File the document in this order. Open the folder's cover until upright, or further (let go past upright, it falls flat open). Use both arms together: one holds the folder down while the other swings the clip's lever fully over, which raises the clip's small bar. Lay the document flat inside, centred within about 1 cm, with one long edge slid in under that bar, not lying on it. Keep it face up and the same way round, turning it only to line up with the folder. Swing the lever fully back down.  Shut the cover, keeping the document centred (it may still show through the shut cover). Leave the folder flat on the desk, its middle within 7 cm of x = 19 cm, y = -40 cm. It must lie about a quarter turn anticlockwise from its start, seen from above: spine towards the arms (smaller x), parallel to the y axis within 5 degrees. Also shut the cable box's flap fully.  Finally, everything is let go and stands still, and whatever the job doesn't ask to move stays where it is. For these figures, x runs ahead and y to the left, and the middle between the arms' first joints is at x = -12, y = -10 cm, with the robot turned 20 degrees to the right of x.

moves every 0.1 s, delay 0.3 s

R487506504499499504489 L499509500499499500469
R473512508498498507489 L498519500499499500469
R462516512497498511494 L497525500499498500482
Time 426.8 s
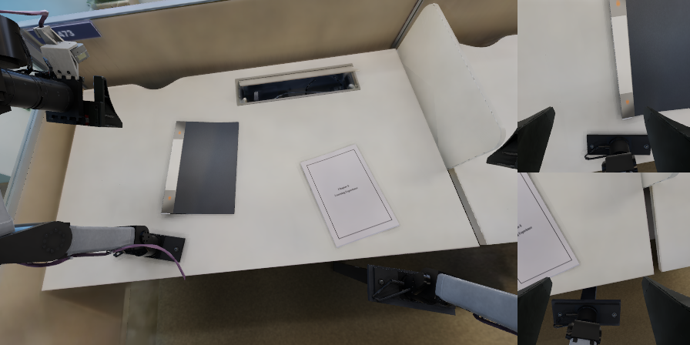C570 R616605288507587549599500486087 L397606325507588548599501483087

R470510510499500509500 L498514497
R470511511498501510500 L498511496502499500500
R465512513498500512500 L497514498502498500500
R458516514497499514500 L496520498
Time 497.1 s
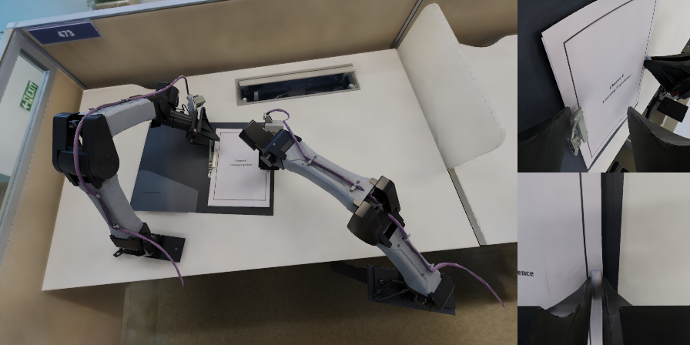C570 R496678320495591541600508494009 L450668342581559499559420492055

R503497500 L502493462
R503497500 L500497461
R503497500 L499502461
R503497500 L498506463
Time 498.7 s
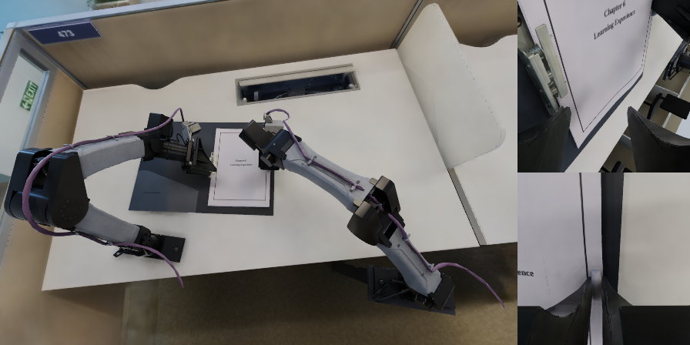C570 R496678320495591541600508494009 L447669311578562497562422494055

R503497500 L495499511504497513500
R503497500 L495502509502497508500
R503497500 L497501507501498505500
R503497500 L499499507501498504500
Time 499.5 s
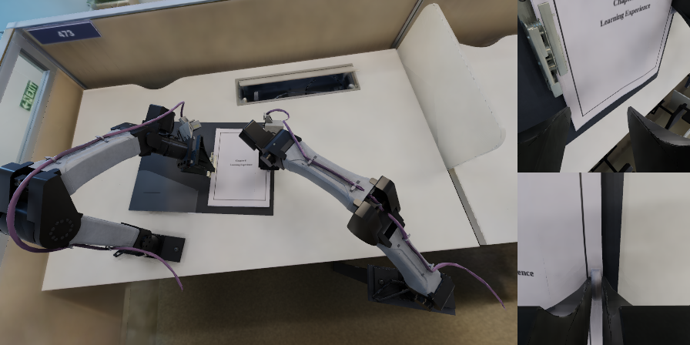C570 R496678320495591541600508494009 L446665312565576501576435491055

R503497500
R503497500
R503497500
R503497500
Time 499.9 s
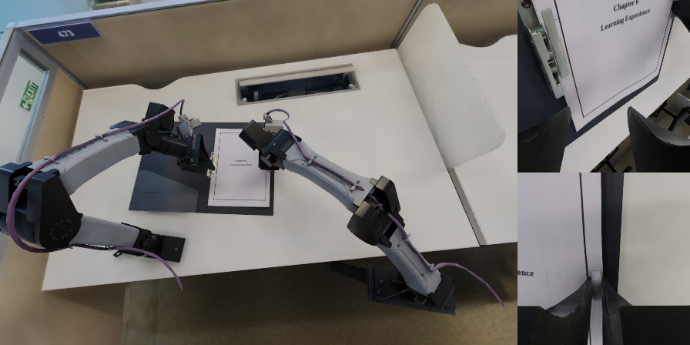C570 R496678320495591541600508494009 L446664313564577502577436491055

R503486501500500500514 L500501500499500500471
R503475501500500500512 L500501500499500500471
R505466502501500500510 L501501500500500500484
R505461507503500502500
R517462506504500508500
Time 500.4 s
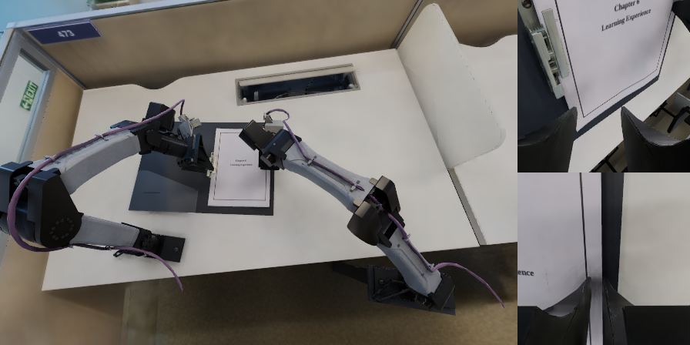C570 R497677318497592539600506494020 L446665313564577502577437491027

R526459506504500513500
R532454503503500513500
R513452502508493508500 L496505500500499507500
R491463495512485501500 L493510500501499515500
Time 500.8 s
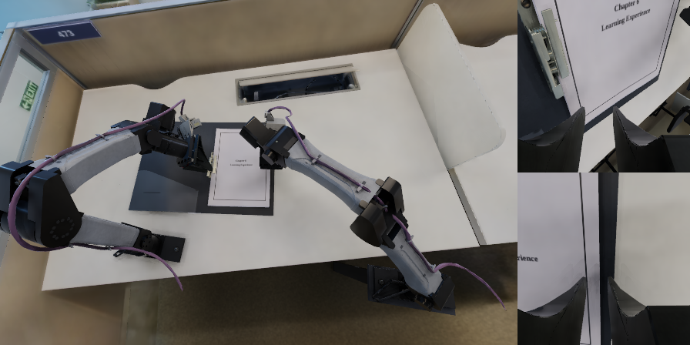C570 R501673317491592538599512493020 L446665313564577501577437491027

R477477486514479495500 L490514501501498520500
R474483481515477491500 L487515504502497523500
R476481483517477490500 L484517505502496525500
R480479488518479490500 L483517505503496526500
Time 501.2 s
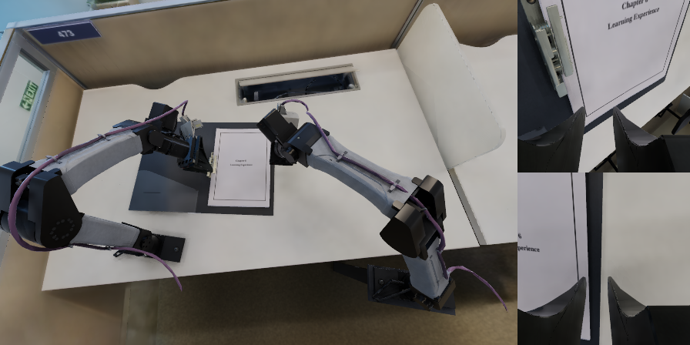C570 R499667317483589543598517503020 L446666312556583501583445491027

R482478489519480489500 L486520505503496519500
R482477489520480489500 L489522505502497512500
R481477487521480489500 L491519504501497507500
R482477485521480488500 L493517498499498504500
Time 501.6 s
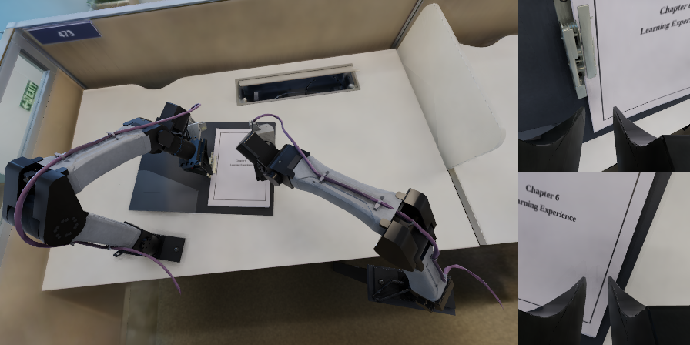C570 R488667309478584549595508529020 L443671312536593503593465491027

R482474484521481488500 L493514495499499503500
R481472484521482489500 L494514494498499503500
R482472482522482489500 L494512493498499503500
R483474481522482489500 L494511493498499503500
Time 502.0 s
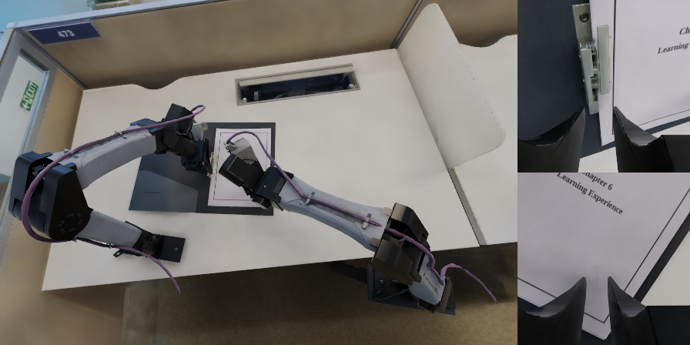C570 R479667301473578557586494550020 L443675315533594506594468491027

R484473478522483488500 L494509493498500502500
R483469477522484489500 L495508494
R484468476523484489500 L495508494
R485470474523485489500 L495508494
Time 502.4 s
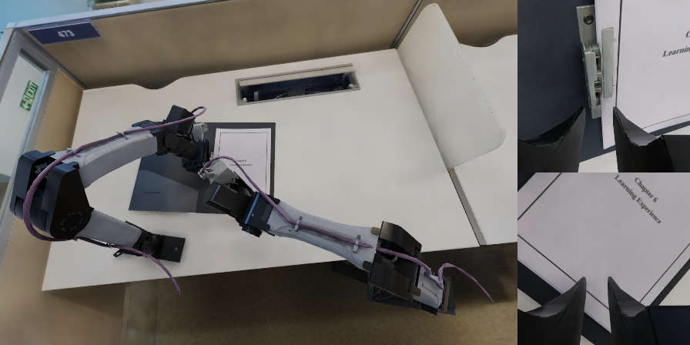C570 R470666292466570563572477565020 L442676315532595506595469492027

R494474485518490491500 L495506495
R495473485518491492500 L497504497
R493473481519491492500 L498501499
R496474486517493493500 L498501500
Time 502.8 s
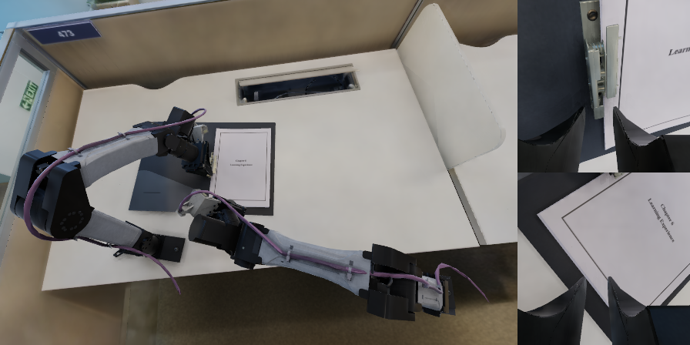C570 R461662280459561567556459572020 L442677313531595505595469493027

R493478478517492493500
R493484475518491493500
R496486480517493493500
R498493476517493491500
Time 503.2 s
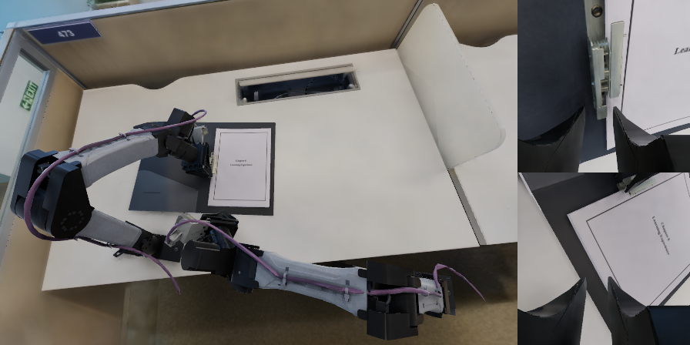C570 R456660271453553570545446571020 L441678313531595504595470492027

R498497475518493491500
R499502476518494491500
R501508473518494490500
R503512471518494489500
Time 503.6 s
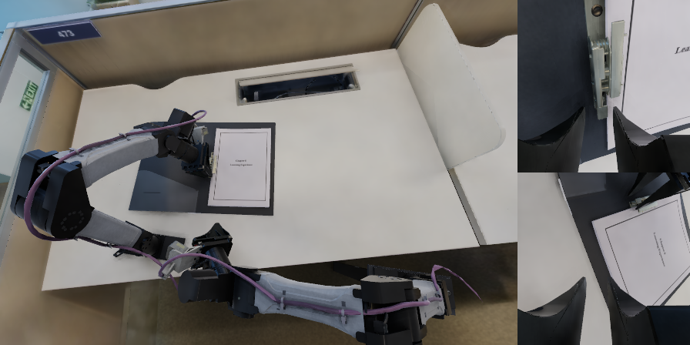C570 R453659262447546571536436568020 L441678313531595504595470492027

R505513472518495489500
R507511470519495489500
R509510469519496490500
R511510468519496490500
